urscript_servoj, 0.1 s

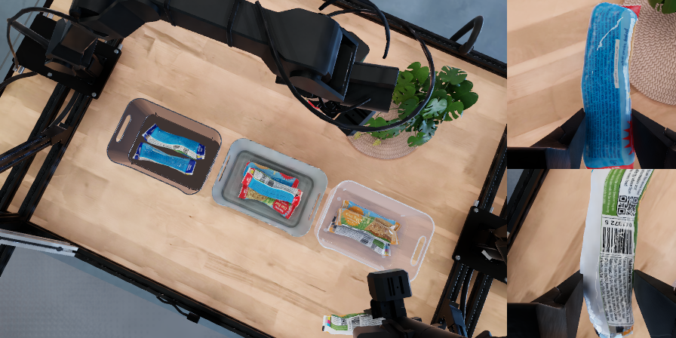R joints 49 85 61 -52 0 18, -226 -256 115, -19 16 -97, 86 50 -9, 33. L joints 9 128 116 -64 -17 -59, 122 -22 114, 33 -18 -93, -36 -93 5, 29. Camera -120 17 697, 9 4 -99, 41 -91 0
servoj([0.8518, 1.4800, 1.0668, -0.9063, -0.0021, 0.3219]) # right
rq_move(150) # right
servoj([0.1623, 2.2406, 2.0295, -1.1136, -0.3044, -1.0324]) # left
rq_move(164) # left

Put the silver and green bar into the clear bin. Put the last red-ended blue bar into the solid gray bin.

servoj([0.7947, 1.4059, 1.0072, -0.9212, 0.0039, 0.3498]) # right
rq_move(255) # right
servoj([0.1248, 2.1804, 1.9309, -1.0628, -0.3010, -0.9718]) # left
rq_move(255) # left
